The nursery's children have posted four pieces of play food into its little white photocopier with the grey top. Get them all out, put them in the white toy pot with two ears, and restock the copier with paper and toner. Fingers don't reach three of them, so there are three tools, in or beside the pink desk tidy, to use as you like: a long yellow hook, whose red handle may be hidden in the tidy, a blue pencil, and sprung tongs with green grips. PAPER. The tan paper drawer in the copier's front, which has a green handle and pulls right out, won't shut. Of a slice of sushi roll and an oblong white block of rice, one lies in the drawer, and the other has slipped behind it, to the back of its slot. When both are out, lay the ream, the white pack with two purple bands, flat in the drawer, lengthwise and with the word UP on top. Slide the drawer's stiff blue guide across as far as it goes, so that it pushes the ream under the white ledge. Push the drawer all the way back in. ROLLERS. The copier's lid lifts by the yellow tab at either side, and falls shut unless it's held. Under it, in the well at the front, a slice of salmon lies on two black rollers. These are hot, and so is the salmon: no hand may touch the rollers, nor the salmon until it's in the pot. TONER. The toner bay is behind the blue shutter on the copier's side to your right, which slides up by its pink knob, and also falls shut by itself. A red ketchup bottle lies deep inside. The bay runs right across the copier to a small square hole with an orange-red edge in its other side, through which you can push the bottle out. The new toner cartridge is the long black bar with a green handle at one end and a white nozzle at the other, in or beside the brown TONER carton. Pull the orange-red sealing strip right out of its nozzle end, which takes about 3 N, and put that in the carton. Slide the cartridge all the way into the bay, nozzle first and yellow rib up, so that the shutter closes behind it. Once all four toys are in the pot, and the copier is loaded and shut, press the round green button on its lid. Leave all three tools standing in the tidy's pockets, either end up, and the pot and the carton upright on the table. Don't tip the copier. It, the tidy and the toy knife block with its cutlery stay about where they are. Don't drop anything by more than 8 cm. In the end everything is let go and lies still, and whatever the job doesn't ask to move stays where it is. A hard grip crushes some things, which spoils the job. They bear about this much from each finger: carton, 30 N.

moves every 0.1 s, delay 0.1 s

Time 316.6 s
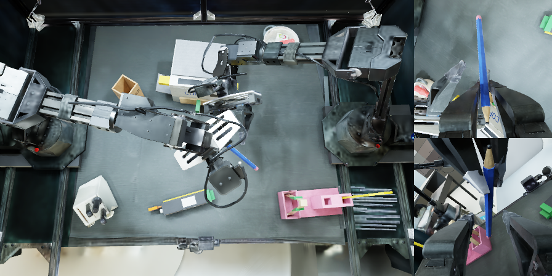C575 R512674289506511401425566503035 L507669291542591508425539447010

R501504493
R501504494
R501504494
R501503494
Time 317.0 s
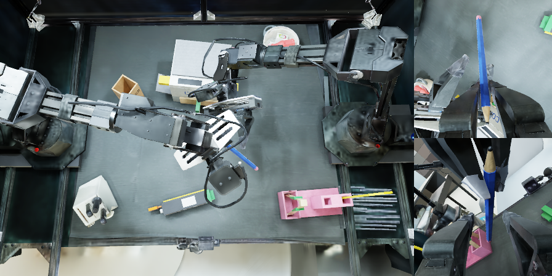C575 R512674287506511401425566503035 L507669291542591508425539447010

R502504493
R502503493
R502503494
R501503497
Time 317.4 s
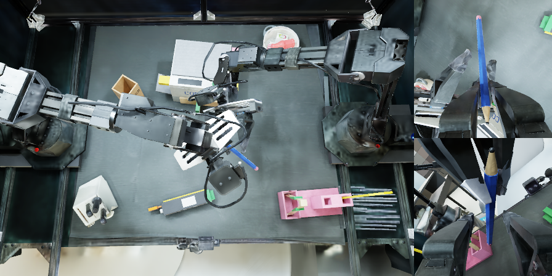C575 R512674285506511401425566503035 L507669291542591508425539447010

R501503499
R501504499
R501503500
R501503499
R501502499
R501503499
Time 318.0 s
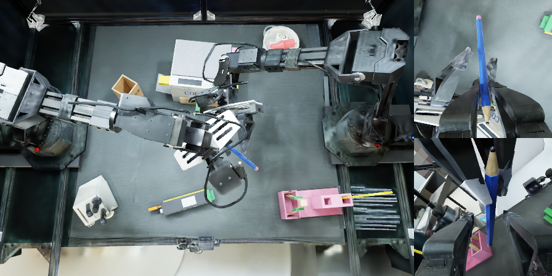C575 R512674284506511401425566503035 L507669291542591508425539447010

hold
hold
hold
hold
R500501501499500500465
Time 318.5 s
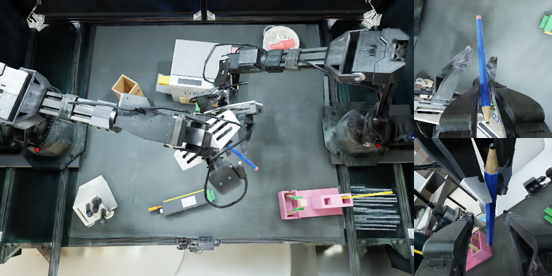C575 R512675284506511401425566503035 L507669291542591508425539447010

R500501501499500500465
R500500501500500500479
R500501501500500499490
R500501501500500499490
